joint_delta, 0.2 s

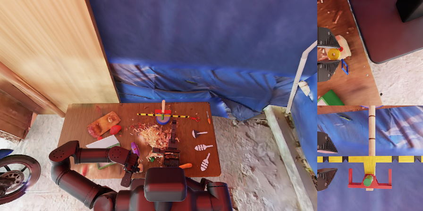R joints -1 -18 62 -116 108 69 27, 447 -87 238, 99 -12 1, -1 0 100, 32. L joints 82 117 57 -147 -28 -21 -75, 174 185 98, -1 0 -100, 32 95 0, 24. Camera 64 8 1268, 45 1 -90, -1 -100 -1

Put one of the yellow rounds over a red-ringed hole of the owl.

R500500500500500500500501 L500550486513473481518476
